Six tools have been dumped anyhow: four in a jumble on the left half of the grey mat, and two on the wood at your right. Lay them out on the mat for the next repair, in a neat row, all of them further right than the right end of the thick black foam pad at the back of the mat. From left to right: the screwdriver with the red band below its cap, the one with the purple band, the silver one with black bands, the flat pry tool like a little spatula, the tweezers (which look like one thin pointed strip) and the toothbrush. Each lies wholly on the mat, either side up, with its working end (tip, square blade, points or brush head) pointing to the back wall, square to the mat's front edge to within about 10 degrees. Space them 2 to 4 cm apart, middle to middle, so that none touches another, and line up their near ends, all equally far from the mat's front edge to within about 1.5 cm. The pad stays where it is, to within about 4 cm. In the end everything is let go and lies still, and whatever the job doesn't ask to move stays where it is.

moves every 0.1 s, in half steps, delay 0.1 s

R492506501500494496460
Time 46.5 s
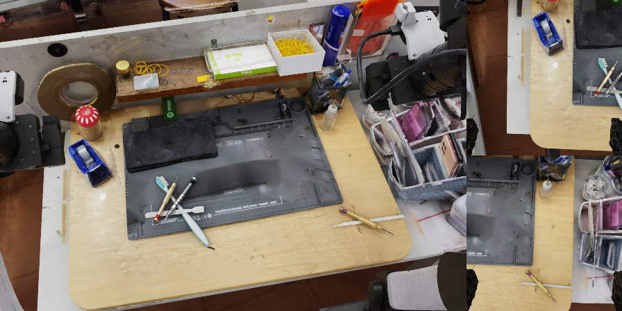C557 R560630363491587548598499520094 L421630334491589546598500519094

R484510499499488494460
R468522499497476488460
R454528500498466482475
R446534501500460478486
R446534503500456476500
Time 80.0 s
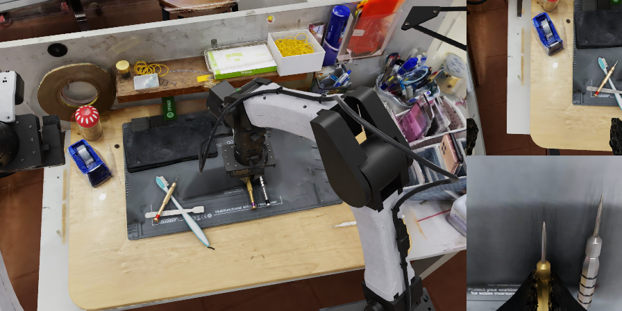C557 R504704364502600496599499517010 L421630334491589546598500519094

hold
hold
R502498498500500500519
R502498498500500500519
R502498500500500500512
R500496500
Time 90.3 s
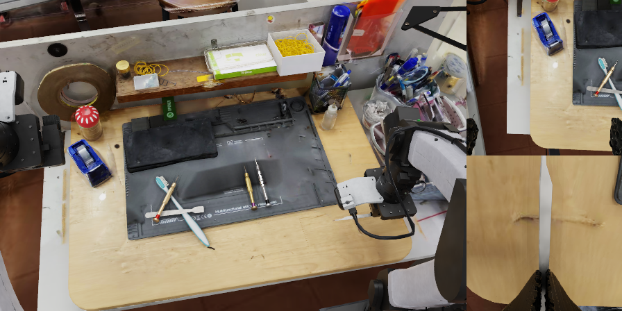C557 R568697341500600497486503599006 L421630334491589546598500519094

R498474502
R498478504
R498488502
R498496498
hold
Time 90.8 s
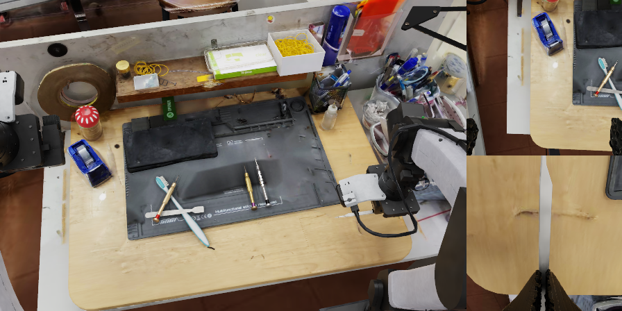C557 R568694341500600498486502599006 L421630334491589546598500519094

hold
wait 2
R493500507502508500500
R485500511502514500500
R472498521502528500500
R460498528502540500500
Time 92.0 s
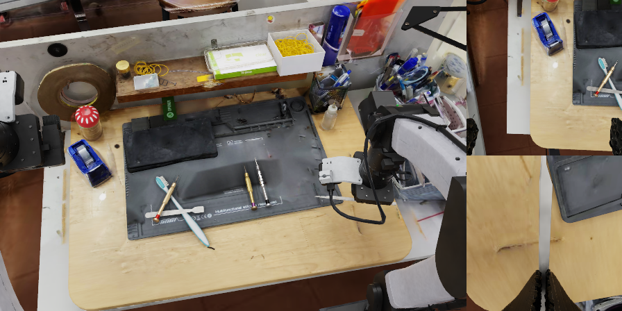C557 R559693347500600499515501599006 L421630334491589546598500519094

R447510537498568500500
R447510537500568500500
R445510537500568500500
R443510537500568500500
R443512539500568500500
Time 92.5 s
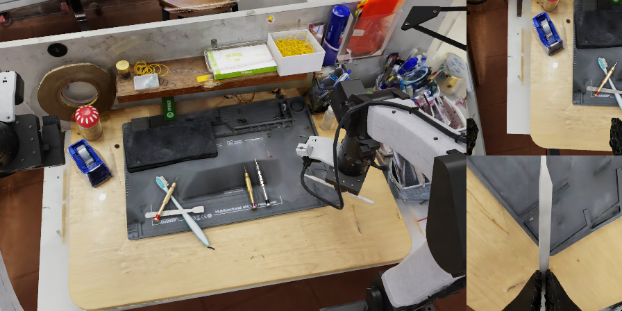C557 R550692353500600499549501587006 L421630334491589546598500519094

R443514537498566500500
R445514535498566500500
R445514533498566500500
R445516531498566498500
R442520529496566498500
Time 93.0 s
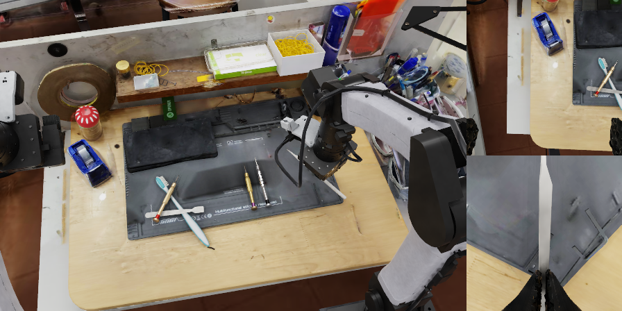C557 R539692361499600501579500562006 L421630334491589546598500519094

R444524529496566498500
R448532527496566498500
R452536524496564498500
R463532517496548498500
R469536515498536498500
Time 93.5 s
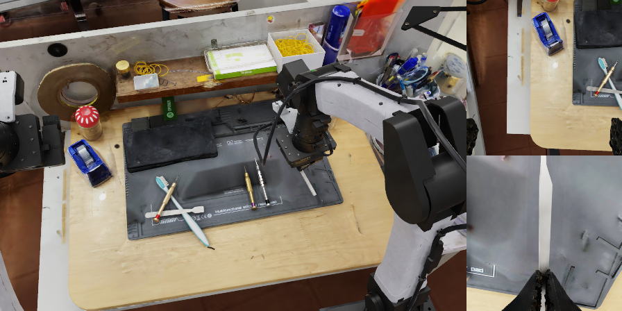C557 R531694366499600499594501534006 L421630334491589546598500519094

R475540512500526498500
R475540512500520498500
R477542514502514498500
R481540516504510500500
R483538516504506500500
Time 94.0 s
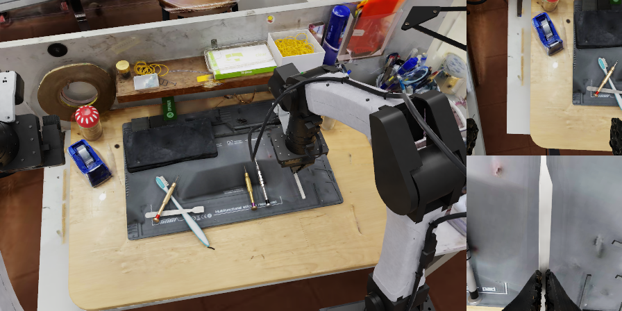C557 R528697367500600498598500521006 L421630334491589546598500519094

R485540511
R488546505
R490546503
R492548499
R492544497
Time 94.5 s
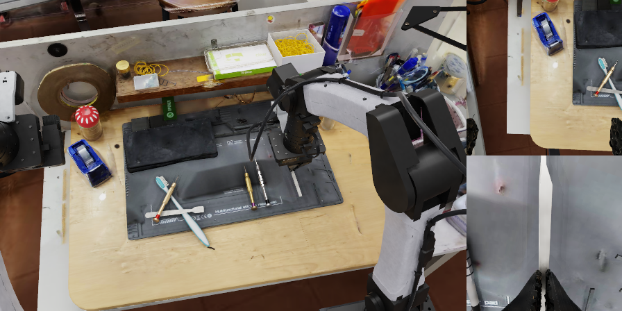C557 R527699369499600500598501521006 L421630334491589546598500519094

R493542495
R493538495
R493538495
R493538493498504496500
R493538493496504496500
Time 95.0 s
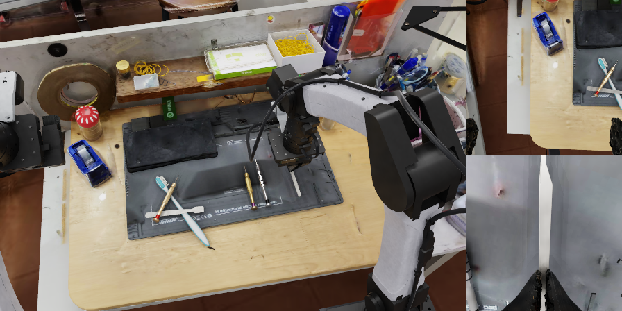C557 R527700369499600500598501521006 L421630334491589546598500519094

R495530494
R498516500
R500504502
hold
hold
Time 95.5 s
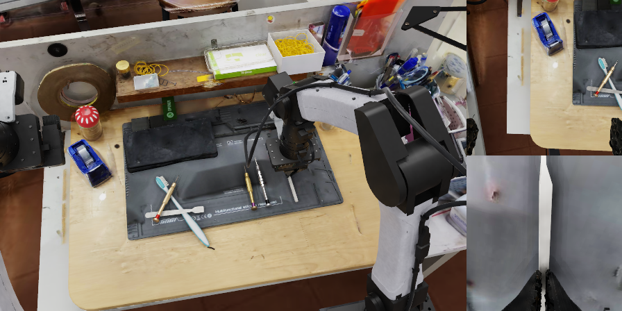C557 R526704368500600498598501519006 L421630334491589546598500519094

hold
hold
R500498498500498500516 L511514505498504500460
R500498498500498500516 L521528510494508503460
R500498498500498500511 L534550517490512503460
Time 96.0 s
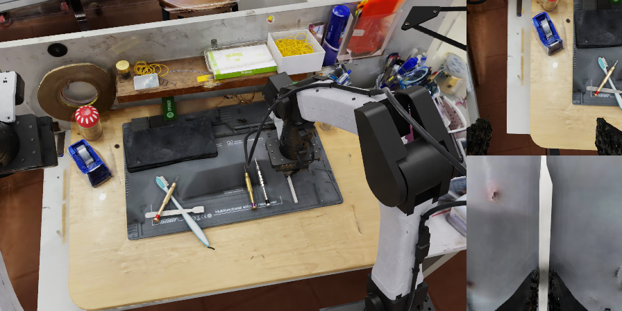C557 R526704368500600498598501519015 L422631334492589545598500518065

L542558524490516505477
L534550525495512507488
R502484500 L533548527499510508500
R502472500 L535552531499512508500
R500462500 L537554531497512508500
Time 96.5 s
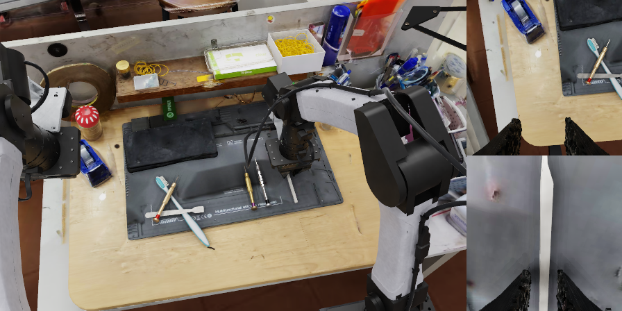C557 R526704368500600498598500519021 L432645338497593536600502504033

R502436502506500499500 L539554533497514506500
R503410506514500503500 L539560537497514506500
R503392510520498504500 L539566537495512507500
R509380511524498504500 L539572537492514505500
R517380509522498502500 L540570539492514505500
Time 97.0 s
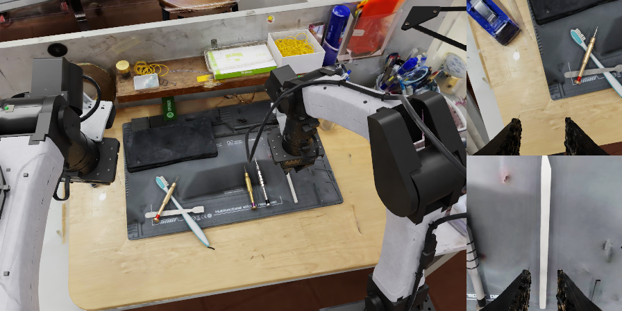C557 R527696367499600501598501519021 L441655341499595531600503492033

R524386504522500500500 L539570537492514505500
R536388501522500500500 L543570536492516505500
R544388500522498500500 L545572534492516505500
R548390502522498500500 L545572534492516505500
R559392505524500500500 L541570530494516505500
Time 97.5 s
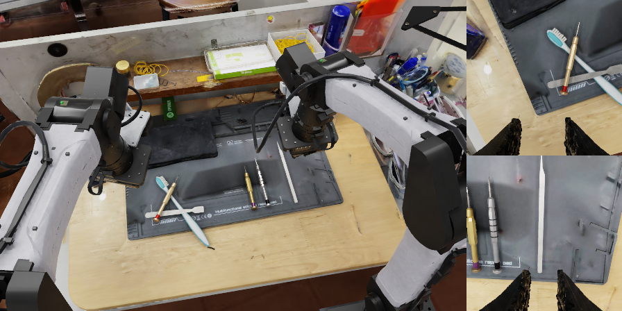C557 R529678366496599512598502520021 L450669347502597524598503479033

R562394502524498500500 L537566527494514503500
R564396498524498500500 L532560525494514503500
R562394498524498500500 L528554522494514503500
R562394496526496500500 L526552516494514503500
R562396496524496500500 L523548512494514503500
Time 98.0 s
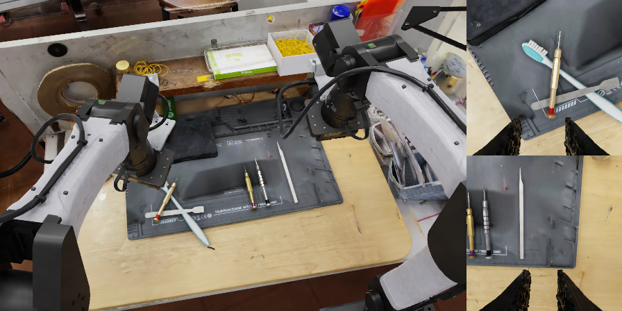C557 R539663366494597524598501519021 L457679352503598520596503471033

R562398494524496500500 L519544508496512502500
R560396493524496502500 L516542505496510502500
R555398491524494502500 L512540501496508500500
R549402490524494504500 L510536499494506501500
R541410488522492504500 L508534499494504503500
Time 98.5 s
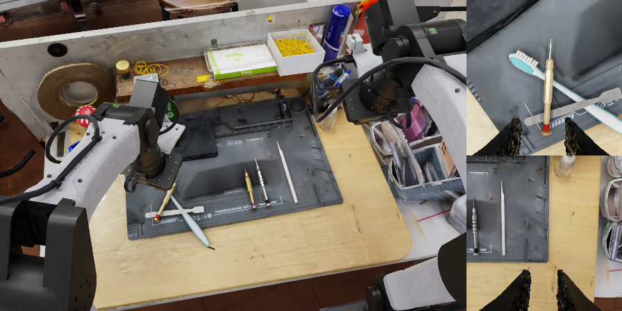C557 R551647366495594534598499518021 L460685353504598519594503467033

R533422489520492502500 L506530497492504503500
R527430490518492502500 L505528493492504503500
R519440490516494503500 L503526494492504503500
R517444492516494503500 L503522494490504503500
R513448493516496503500 L503522494486504503500
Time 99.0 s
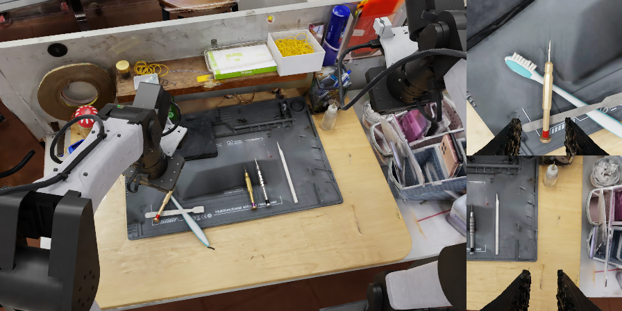C557 R557639365493592540598499519021 L460688354504599517594502467033

R514448495518496502500 L503520494484504503500
R512448495518496502500 L503514494486504503500
R514446495518496502500 L503508494486504503500
R512448495516496503500 L503506488484504503500
R508454495516498503500 L501510484474504506500
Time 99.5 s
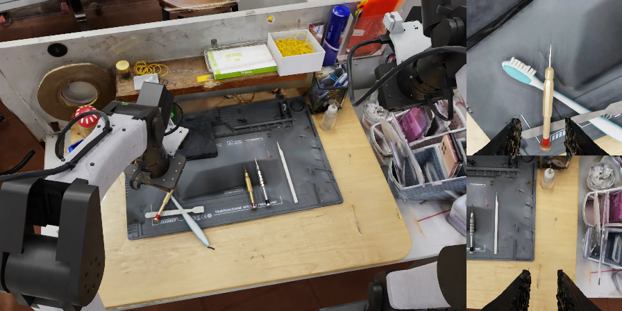C557 R559635364492590542598499519021 L460690355503599513594502467033

R504462496514498503500 L500514480466504507500
R502466498514498501500 L500512478470504507500
R504466498514498501500 L499510472476504506500
R504466498514498501500 L499506468482504504500
R504468498512498501500 L500504474484504503500
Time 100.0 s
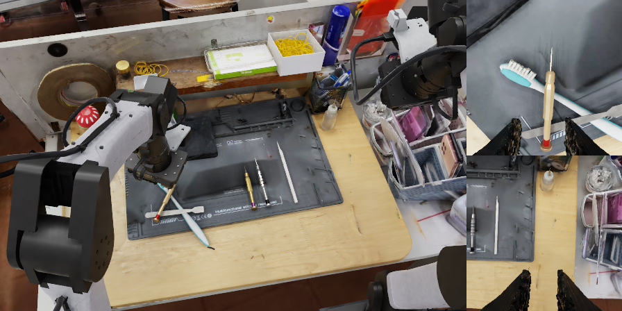C557 R560633364492589544598499520021 L460692356501600504594500467033

R502478500508498501500 L502502478486504503500
R500492502 L502502480488504503500
L501504484490504503500
L499504488492502503500
L499502492
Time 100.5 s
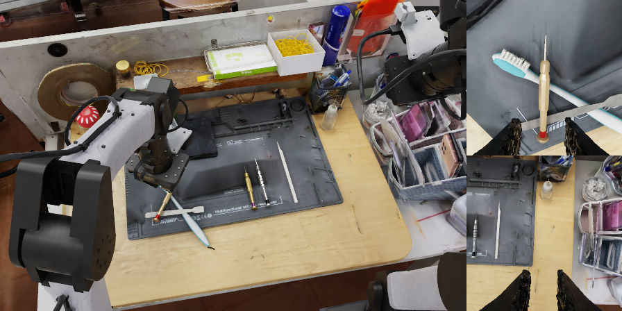C557 R560630363491587548598499521021 L461692353500600499594499466033

L500500498
hold
hold
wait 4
L495514494500502500494
L491526489500502500494
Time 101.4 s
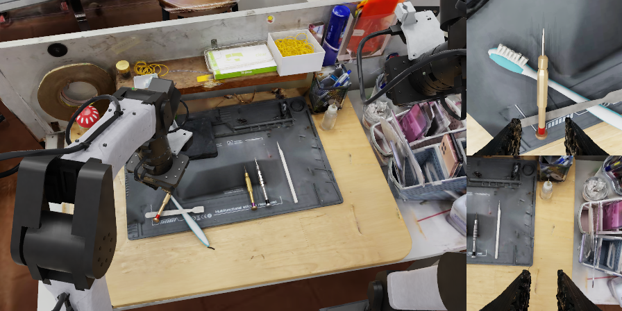C557 R560630364491587548598499521021 L461692353500600498594499465031

L491538487
L489544489
L492536499
L495530507508500497500
L495530509508500499500
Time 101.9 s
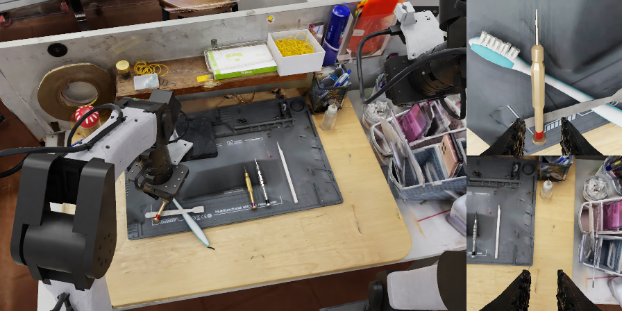C557 R560630364491588547598499521021 L460697350500600496593499464027

L495528509506500499500
L495528507
L494530505
L494530501
L494528499
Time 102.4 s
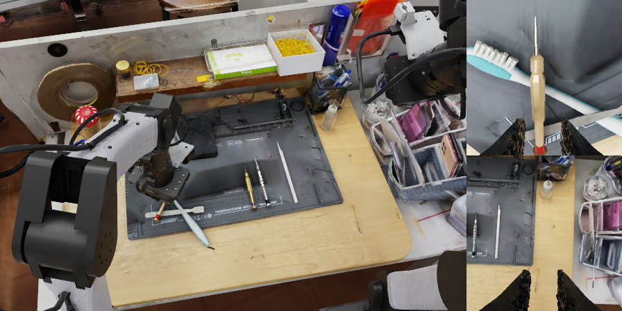C557 R560630364491588547598499521021 L460700350500600497593499463027

L494522499
L494518501
L494516503
L492514501
L492514501
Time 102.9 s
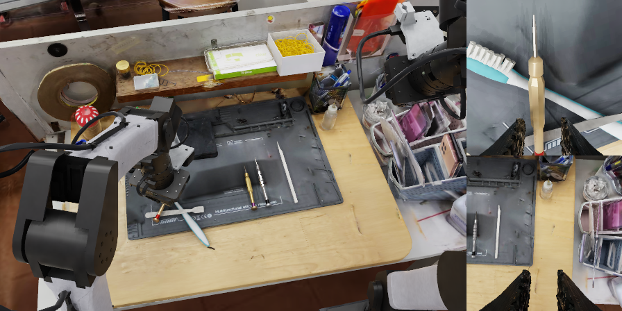C557 R560630364491588547598499521021 L460701350500600497593499463027

L492514501
L494512501
L494506503
L496504502
L496500502
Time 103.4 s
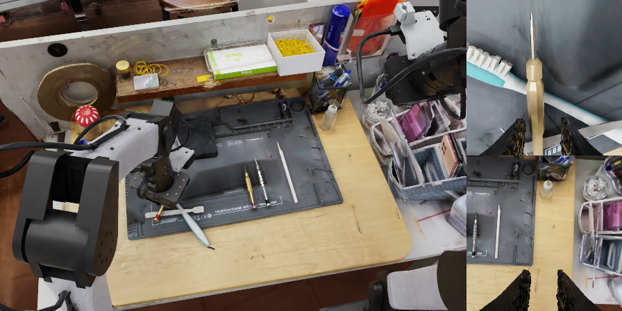C557 R560630364491588547598499521021 L460703350500600498593499463027

L496500500
hold
hold
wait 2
L500500498500498500495
L500500498500498500495
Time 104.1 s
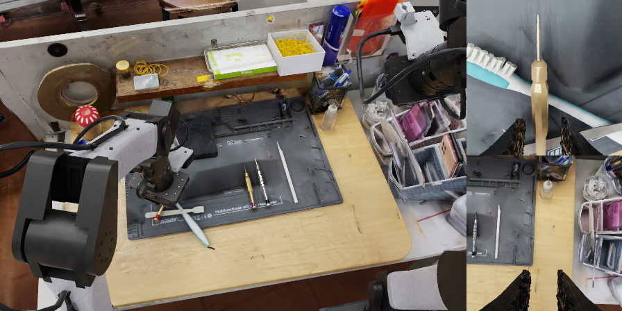C557 R560630364491588547598499521021 L460703350500600498593499463025

L500498500500498500490
L500498502502498500490
L500498502502498500491
L500498502500500500493
L500496502500500500494
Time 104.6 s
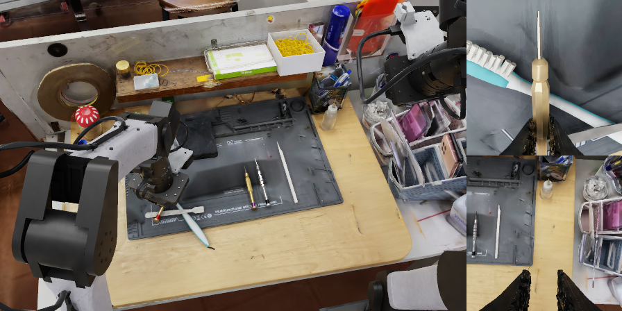C557 R560630364491588547598499521021 L460703350500600498593499463011

L500496502500500500495
L500496502500500500495
L500496502500500500495
L500484502500500500505
L500472502
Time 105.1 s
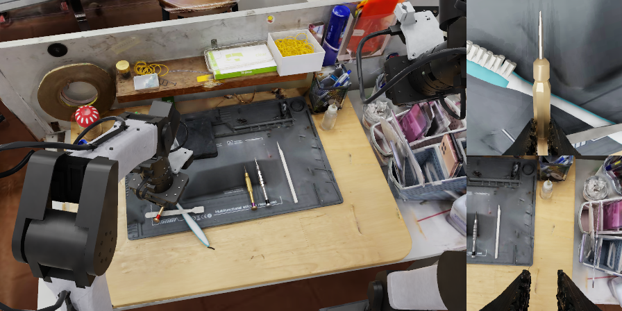C557 R560630364491588547598499521021 L460703350500600498593499463010

L500452502
L500432500
L500428496
L499430492
L499446488
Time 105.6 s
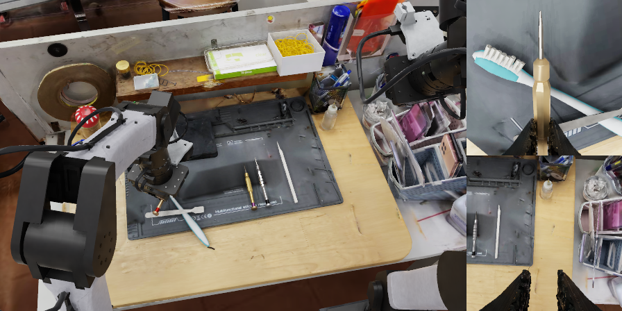C557 R560630364491588547598499521021 L460696352500600499593499463010

L499460488
L499472488
L501474492
L502474496
L502472496
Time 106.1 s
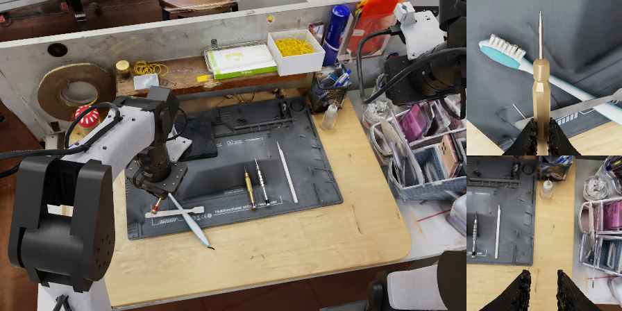C557 R560630364491588547598499521021 L460695350500600497593499463010

L502476498
L502482500
L502494500
hold
hold
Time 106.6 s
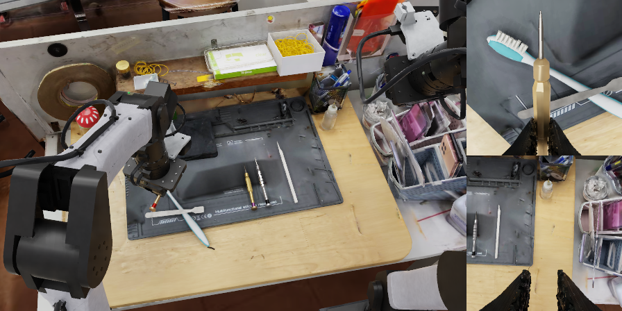C557 R560630364491588547598499521021 L460691350500600499593500463010

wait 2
L518504502500492498500
L535504505500486498500
L561506509500476500500
L583508513498468500500
L577516507494468501500
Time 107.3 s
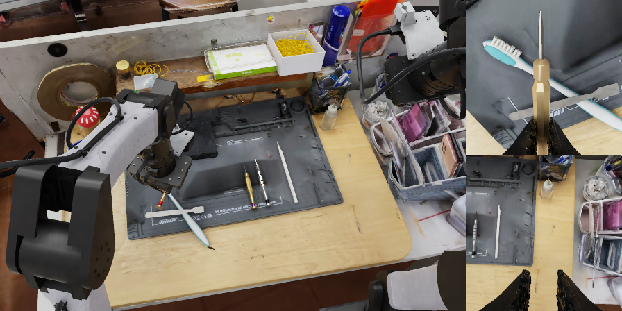C557 R560630364491588547598499521021 L467689352501600502596500471010

L573526505492462501500
L572528501490458501500
L577526503490460501500
L585528504492460501500
L585532502490456501500
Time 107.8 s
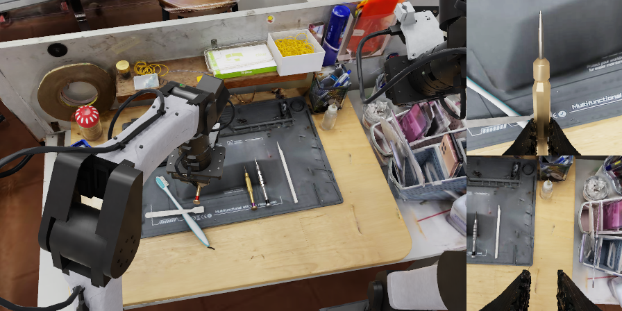C557 R560630364491588547598499521021 L482690355501600501600499491010

L570532500490462501500
L562540498490464501500
L552544495490468503500
L540542494490474503500
L532548493490482503500
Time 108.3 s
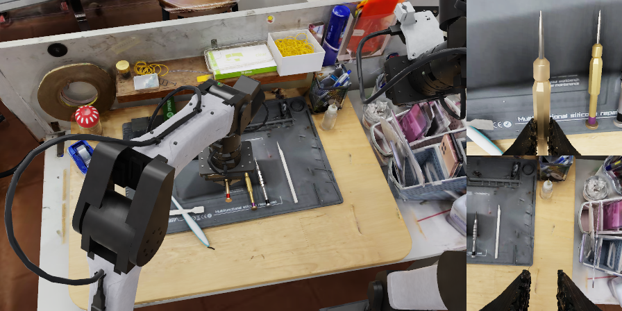C557 R560630364491588547598499521021 L493692357501600501599499510010

L523548492492486501500
L520546494492490501500
L518548496494494501500
L516548499
L516548499
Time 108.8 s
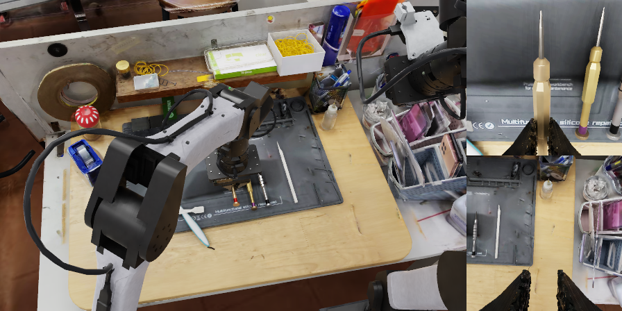C557 R560630364491588547598499521021 L495696356499600498598501518010

L516548501
L514552499
L514554495
L511556493
L509552491
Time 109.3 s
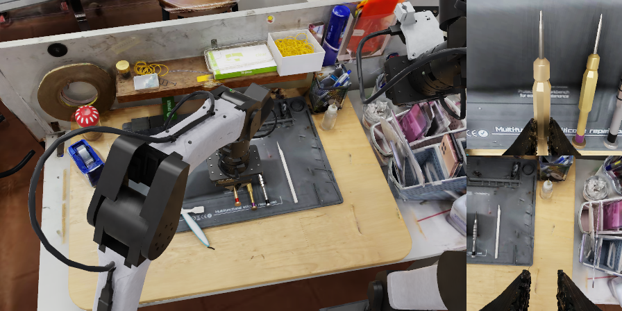C557 R560630364491588547598499521021 L496698357500600499598500519010

L509548491
L509544491
L509542493
L509542491
L507536491
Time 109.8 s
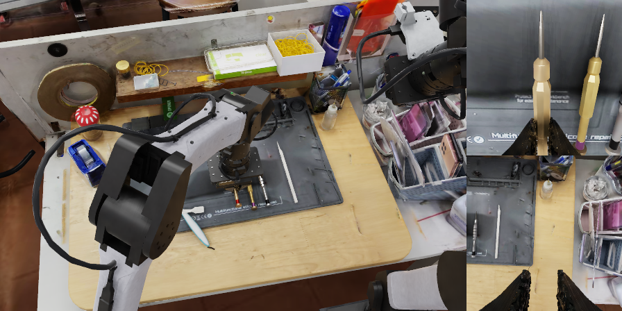C557 R560630364491588547598499521021 L497701357500600498598501519010

L505522493
L504506502
L502498504
hold
hold
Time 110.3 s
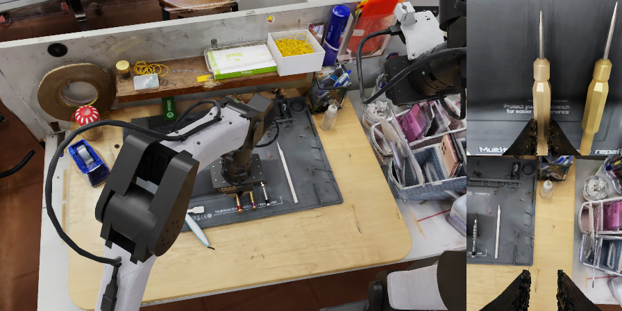C557 R560630364491588547598499521021 L497704356500600497598501518010

hold
L500498500500500500518
L500498500500500500518
L500498500500500500511
L500496500
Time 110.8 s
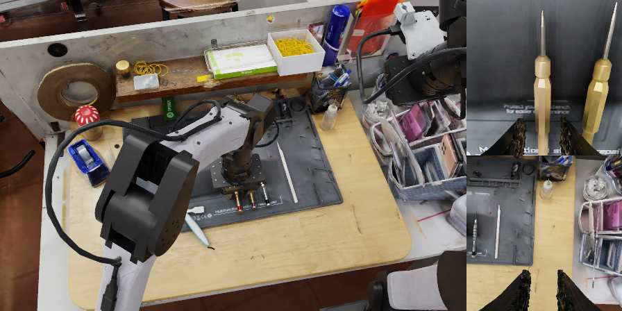C557 R560630364491588547598499521021 L497704356500600497598501518027

L500480500
L500464500
L494454501500514500500
L488446497500528498500
L475450488500542500500
L463448485500552498500
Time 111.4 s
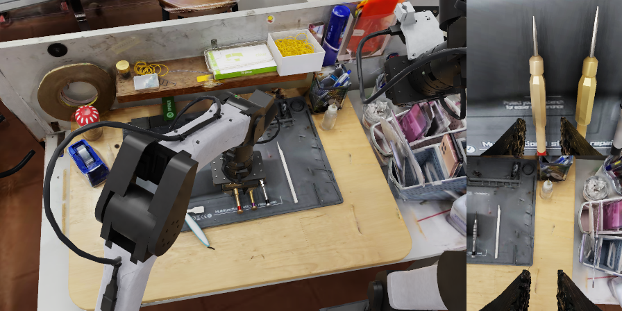C557 R560630364491588547598499521021 L498702356500600496600501510027

L456446484502556498500
L446452481502558498500
L440462479502558498500
L440470479502560498500
L444472483502562498500
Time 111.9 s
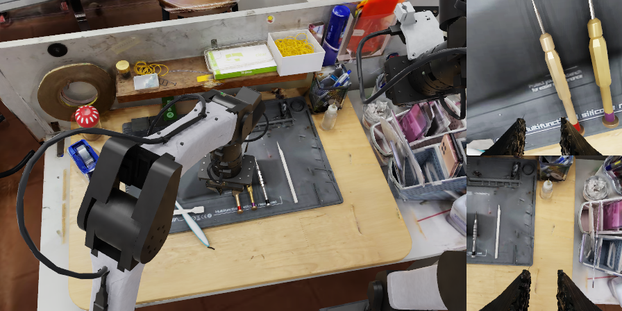C557 R560630364491588547598499521021 L491698354500600496598499481027

L449472489504562496500
L451472490505562493500
L451474490507562493500
L453474492509562493500
L455476496511562491500
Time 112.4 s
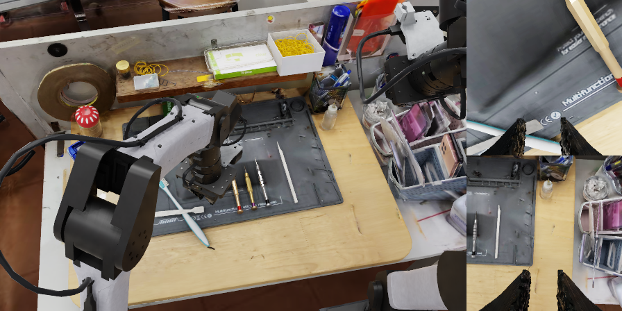C557 R560630364491588547598499521021 L481697349499600494584497446027

L456476498511562491500
L456478498511562491500
L458478500511562493500
L458480498509564493500
L458480498509564493500
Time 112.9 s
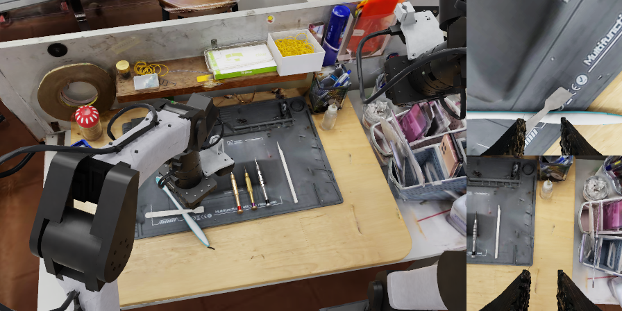C557 R560630364491588547598499521021 L473696347501600495561495421027

L455480494509562493500
L457480494511562493500
L461480495511558493500
L472480499511548493500
L476482500509540493500
